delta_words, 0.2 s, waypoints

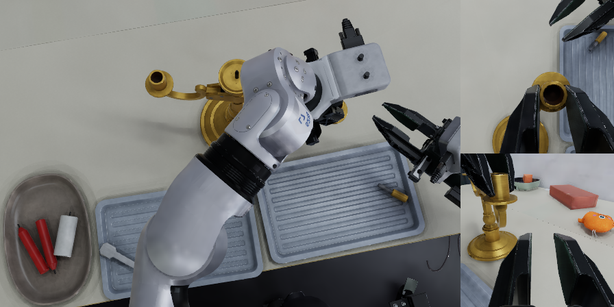R 199 695 213, -78 1 62, 62 0 78, 18. L 127 662 215, 50 86 12, 24 -1 -97, 20. Camera 822, 0 97 23, 100 0 0

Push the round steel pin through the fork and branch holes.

R right 0 tipaway 0 close 1 L left 3 up 1 away 1 ccw 3 close 13
